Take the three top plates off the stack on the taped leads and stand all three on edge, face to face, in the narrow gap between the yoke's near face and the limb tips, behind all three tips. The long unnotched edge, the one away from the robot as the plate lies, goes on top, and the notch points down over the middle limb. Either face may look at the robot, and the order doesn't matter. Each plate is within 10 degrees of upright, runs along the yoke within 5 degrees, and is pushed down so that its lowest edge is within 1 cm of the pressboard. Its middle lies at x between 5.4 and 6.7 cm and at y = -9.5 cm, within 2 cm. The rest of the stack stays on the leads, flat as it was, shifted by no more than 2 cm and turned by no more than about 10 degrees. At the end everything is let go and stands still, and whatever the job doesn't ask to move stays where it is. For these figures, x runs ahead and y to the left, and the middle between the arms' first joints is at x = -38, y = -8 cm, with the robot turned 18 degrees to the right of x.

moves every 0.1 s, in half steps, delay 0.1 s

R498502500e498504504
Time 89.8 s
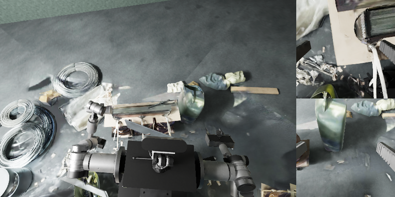C561 R623787342507564576600498493092e627764219 L420787371502597526600499495092e410769315

R490510499494500502500e491512513 L504502500
R478514501490498507500e482524529 L506502500
R464516504488494509500e470532540
R450516505487492511500e463538552
R432512506487488513500e458542567
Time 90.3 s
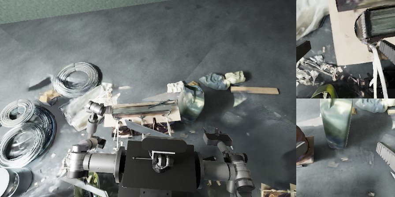C561 R616789344501569572600503497092e622771229 L420787371502597526600499495092e410769315

R416506509485482515500e450540579
R404498507485476517500e447540593
R394484504487470515500e445530597
R388476496489466513500e444522601
R387466490491462513500e444512601
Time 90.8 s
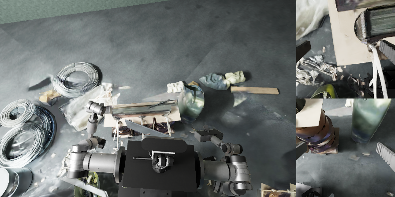C561 R593787346478576562597514517092e610779250 L420787371502597526600499495092e410769315

R393460482493458510500e448504601
R403458478494458506500e449496595
R416458473496460504500e455490585
R430460470498464502500e460486570
R446468471500470500500e467486554
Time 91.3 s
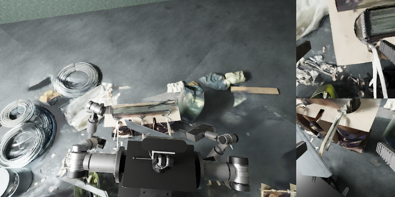C561 R568777341453576545584521551092e597779274 L420787371502597526600499495092e410769315

R463478476500476500500e476488537
R479490483500486500500e487492521
R493498490e494498506
R500504494
R500504496
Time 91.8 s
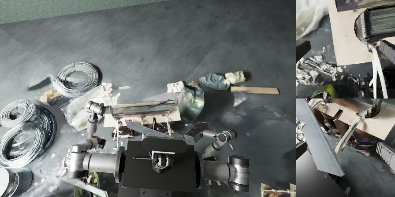C561 R561772337447576539575520563092e592777283 L420787371502597526600499495092e410769315

R500504496
R500504494
R500504494
R500502498
R500502498
R496502500498498500500e498498504
R482504505494496500500e491496511
R464508508492490500500e481492515
R447512511490484501500e473488520
R433518512486480499500e465484526
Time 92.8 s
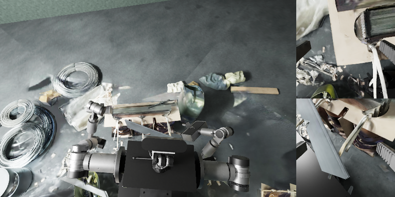C561 R553774338444578529570525567092e588775286 L420787371502597526600499495092e410769315

R420522509484476495500e460480530
R412524503483474491500e454476533
R410528499485470485500e452472533
R411534493487468477500e450468533
R417536487490468473500e452466529
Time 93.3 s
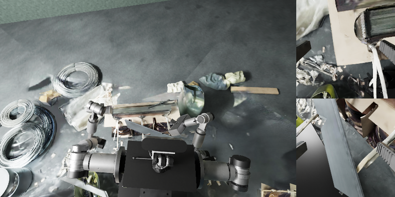C561 R533781339449586506557529577092e578770293 L420787371502597526600499495092e410769315

R429538484494468468500e453466525
R445538483496470464500e455466523
R459536486500474464500e459466518
R473534490504476464500e465470514
R486528495506480468500e471474512
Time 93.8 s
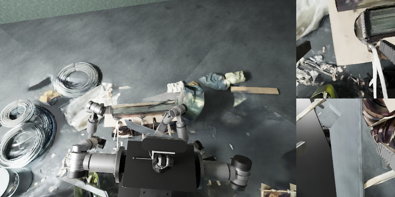C561 R518792335478597492541517590092e567761299 L420787371502597526600499495092e410769315

R494520498506484472500e474478509
R498514500505488478500e480482507
R500508502503492488500e490490505
Re496498500
hold
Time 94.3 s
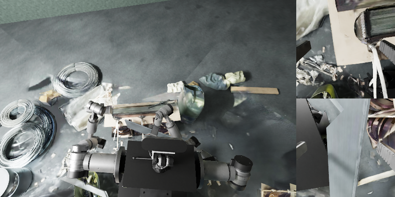C561 R517796335498600495533506594092e562756301 L420787371502597526600499495092e410769315

hold
hold
hold
R500506500500502500473
R498510500500502500473
R498510500498500500482
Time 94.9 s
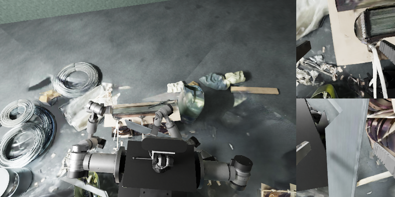C561 R517797335498600495533506594071e562757300 L420787371502597526600499495092e410769315

R500510500498500500494
R500510500
R500508500
R500506500e513502511
R500506500e513502513
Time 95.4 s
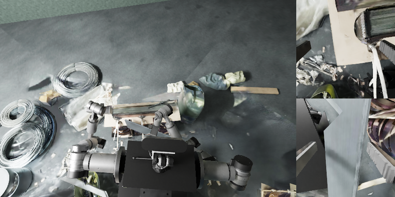C561 R516799335498600494533506594066e562757300 L420787371502597526600499495092e410769315

R500506502
R500508500
R500508500
R500506500
R500506500
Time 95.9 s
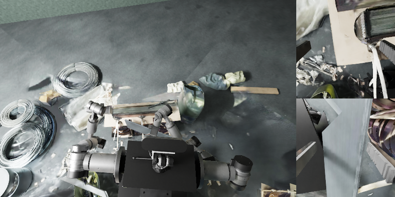C561 R516800335498600494533506594066e564758301 L420787371502597526600499495092e410769315

R498508500
R498508500
R500508500e511502509
R500504500e511500511
hold
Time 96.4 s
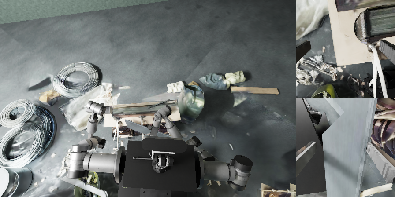C561 R516802335498600494533506594066e565758301 L420787371502597526600499495092e410769315

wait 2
R502500502
R502500504
R500504504
R500506500
R500506500
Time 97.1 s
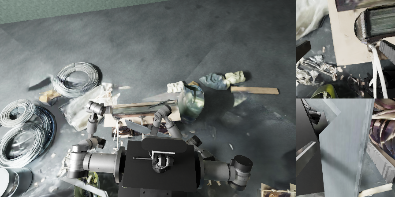C561 R516803335498600494533506594066e565758302 L420787371502597526600499495092e410769315

R500506500
R500508500
R500506500
hold
hold
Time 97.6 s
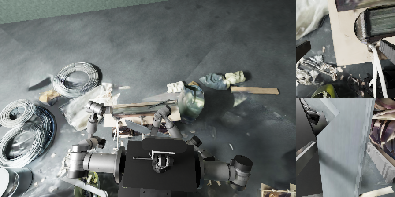C561 R516804335498600494533506594066e566759302 L420787371502597526600499495092e410769315

hold
R502500500500502500460
R502500500500502500460
R500500500500500500460
R498498500500500500460
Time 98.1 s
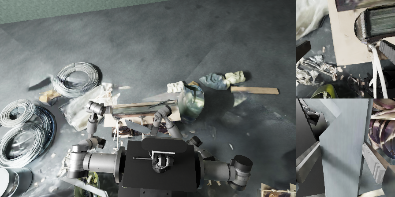C561 R516804336498600495534506594051e566759302 L420787371502597526600499495092e410769315

R500500500500500500460
R500500500500500500460
hold
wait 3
R502492500 L506490500498510500460
R502482502 L514482499494518498460
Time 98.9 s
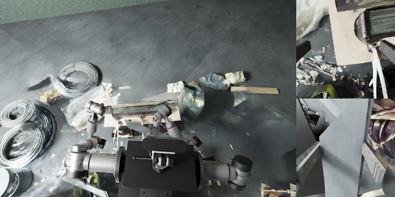C561 R516804336498600494534506594051e566758302 L421787371503597525600499494087e410769315

R495486510504496498490 L512484501494516498460
R487490523510490497490 L508488502496512498461
R486492527512488495490 L508490500498510498474
R485492525512490495490 L508490500498510500487
R489494517508494498490 L506494500498506500495e486490509
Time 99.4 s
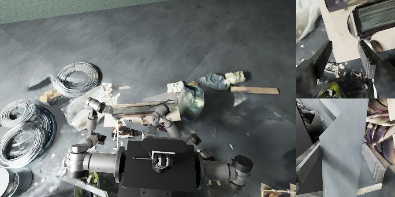C561 R514801340502600501527498596051e564756305 L423783371507598520598497481032e410766320

R491496517510492497490e505494514 L506492500498506500500e483490511
R489494523514490497490e505492516 L506490500496510500500
R488492527516488497490 L506490500496512498500
R487492525516490497490 L506490500496510498500
R487492523516490497490 L508490500496510500500
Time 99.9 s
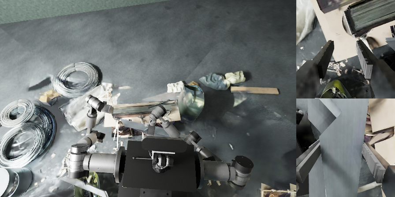C561 R511800345504599513518487597051e564754307 L425781371509598516596495473030e408763323

R485492525518490497490 L508488500496512500500e481484515
R485492525520490497490 L508488500496512498500e475482513
R489492519514492497490 L504490500498510498500
R491492519516492497490 L506490500498510500500
R487490523522490497490 L508488500496514500500
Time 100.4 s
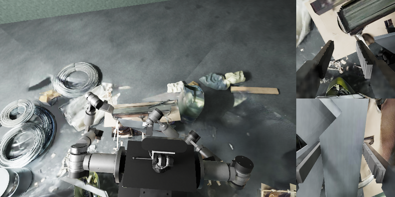C561 R509798351505596527510473596051e563754307 L427779371511599513593494464030e406760327

R485490525522490499490 L508486502496514498500e477478515
R488490527524490499490 L508484502496514498500e469476516
R488488527528490498490 L506484500494516500500
R489490521522492499490 L506486500496514498500
R489490519522492499490 L506486500496514498500
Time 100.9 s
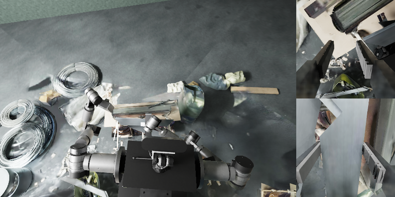C561 R505795357503588548500452588051e565755306 L430775371514599507588491452030e402754331

R489490519526492501490 L508486500496514498500e471474514
R491490517524494501490 L506486500496514500500e463472512
R491488519528494500490 L504486500494516500500
R489486521534492500490 L508482500494520498500
R489484519536492502490 L508478500494520498500e479466519
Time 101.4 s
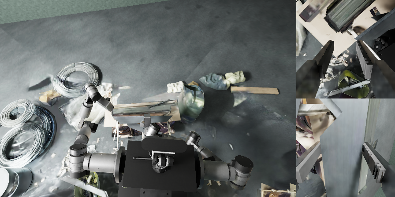C561 R502792363499571570494430571051e569760304 L432771371515599499578487439030e398748335

R491484517538492502490e520538461 L506478500494520498500e473460518
R493484512538494502490e517542449 L504478500494522498500
R496486508538496502490 L506480500494522498500
R496484506538498504490 L504480500492520498500
R498484504538498504490 L502478500492520498500e479460515
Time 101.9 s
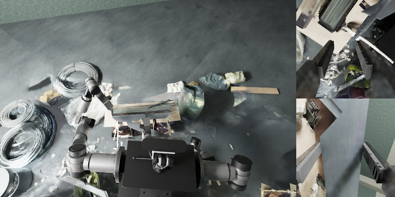C561 R501787366494542591493409541051e574767296 L433766371516598489565482426030e395740339

R500494500520500501490e504528432 L502486500496512498500e476470507
Re499508474 L498496500
hold
hold
hold
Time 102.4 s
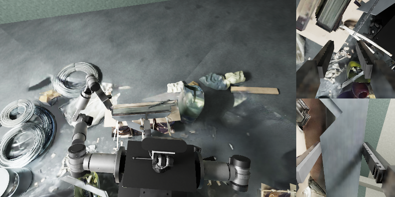C561 R500787366494534594493406534051e575772286 L434764371516598487561480423030e394736341

L508502504e508500504
L531508512498506496500e529504510
L559514523496512492500e557504517
L586520527491518490500e581504523
L608524526489524491500e604498524
L623526517490528493500e617494519
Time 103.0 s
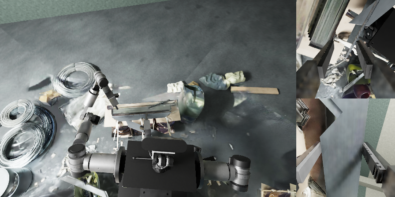C561 R500787366494534594493406533051e575772286 L451769376519596478548471417030e410736345

L628526505490532495500e627488513
L628526491490536497500e628480505
L619522479490536501500e622474497
L602518470492536504500e610470490
L584512467496534504500e591472487
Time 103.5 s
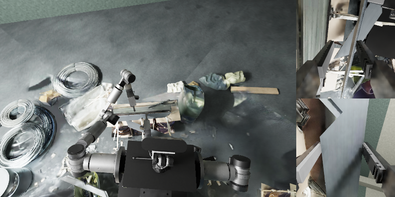C561 R500787366494534594493406533051e575772286 L479775374513593465522463410030e438733347

L560508470498526504500e567478486
L535506482498516502500e539486490
L514502493498506500500e516492497
hold
hold
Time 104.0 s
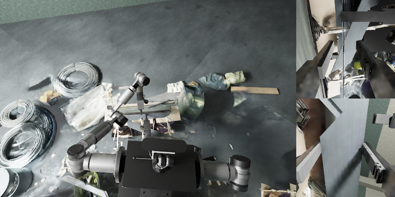C561 R500787366494534594493406533051e575772286 L490777369504592461508461408030e451729344

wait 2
L500512496e498510496
L499534490e495530490
L497540486e495534488
L498522492e498518492
L500506498
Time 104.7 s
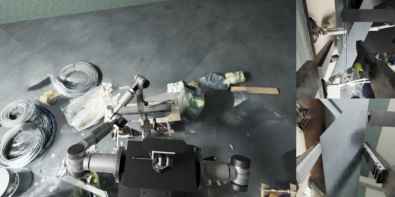C561 R500787366494534594493406533051e575772286 L490783367505592461508461408030e450733343

hold
hold
hold
L500500500500500500470
L500500500500500500470
L500500500500500500480
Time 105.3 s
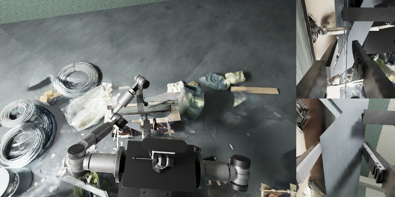C561 R500787366494534594493406533051e575772286 L490783367505592461508461408012e450733343

L500500500500500500494
L500500500500500500494
L500500500500500500494
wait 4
R500500500500500500525
R500500500500500500525
R500500500500500500520
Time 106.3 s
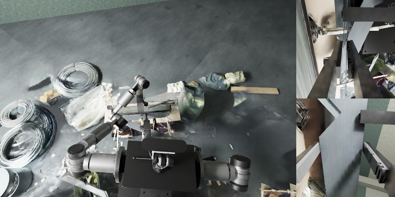C561 R500787366493534594494406533062e574772286 L490783367505592461508461408006e450733343

R502500500500500500507
hold
hold
hold
R508500496 L499504510512500501494
R516500493 L499506518522500503494
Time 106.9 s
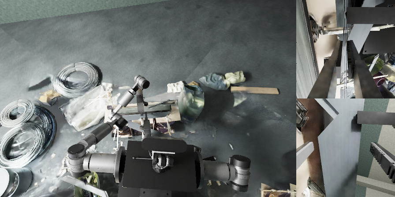C561 R500786366493533594494406533075e575773284 L490783368505594465508465407006e450735342

R520500493e514516461 L499508516522500503495
R518502493e511518449 L499510514520498501495
R518504493 L499510514518498501495
R516502495 L499512512516500503495
R514500497e506508462 L499510510514500501495
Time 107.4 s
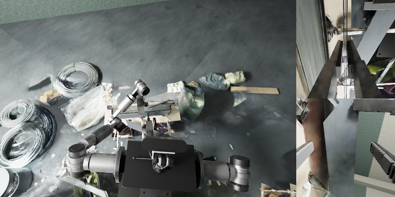C561 R504786364493533594494406533075e578775279 L490785371503598481509481402006e449741339

R512500497e501508450 L498510508512500501495
R512504495 L498510506512500501495
R510502497 L500508506512500501495
R508500500e500502462 L500508506510498501495
R508500500e495502452 L500508504508498500495
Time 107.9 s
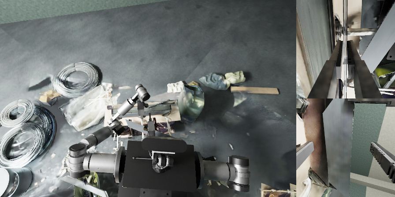C561 R507786364493533594494406533075e579776272 L490787373502600492509492401006e447745337

R508502498 L498508504508500500495
R506500498 L498504504
R506500500e496500470 L500504502504500502495
R506500500e494498464 L500506502
R506502498 L500506502504500500495
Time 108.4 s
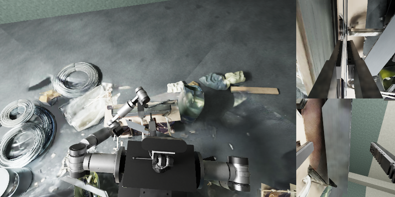C561 R509786364493533594494406533075e578777264 L490789374501600497509497400006e446748336

R504502500 L500504502
R504500500 L500504502504500500495
R506500500e497498474 L500504502506500502495
R506500500e494496470 L500506502
R504502500 L500506502504500500495
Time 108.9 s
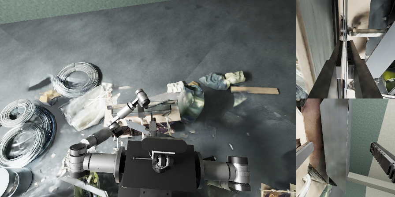C561 R510786364493533594494406533075e577776260 L490790374501600501509501400006e445749335

R504500500 L500504502
R506500500 L500506502504498500495
R506500500 L500504502
R504500500e497498480 L498504502504500500495
Re495496478
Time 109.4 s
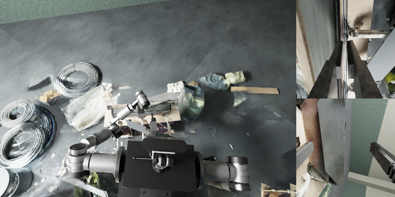C561 R511786364493533594494406533075e577776258 L490791375501600504510504401006e445751334

hold
hold
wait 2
L500508502
L500514504
L500514502
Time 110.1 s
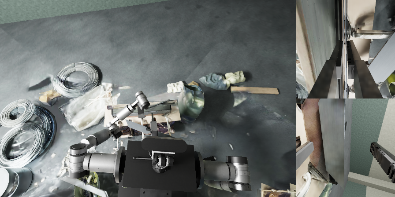C561 R512786364493533594494406533075e577776256 L490792375501600505510505401006e444751333

L500512502
L500512504498500502495
L500510504
L500506502
L500506500
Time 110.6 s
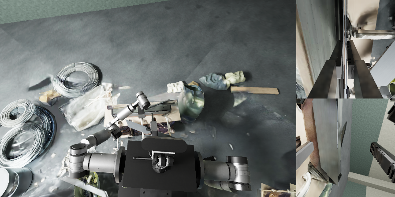C561 R512786364493533594494406533075e577776256 L489796376500600504510504401006e443752333

L500508500
L500508502
L500506502
L500506500
L500506500
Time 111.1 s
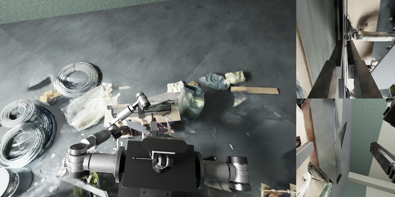C561 R512786364493533594494406533075e577776256 L490797376500600504510504401006e443752333

L500506500
L500504500
L500504500
L500506500
L500506500
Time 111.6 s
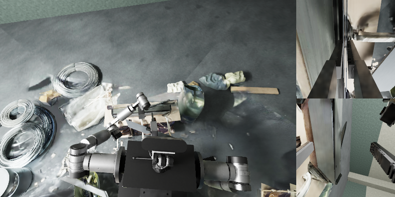C561 R512786364493533594494406533075e577776256 L490798376500600504510504401006e443753333

L500504500
L500504500
L500504500498500500495
L500504502494500498495
L500502504492500498495
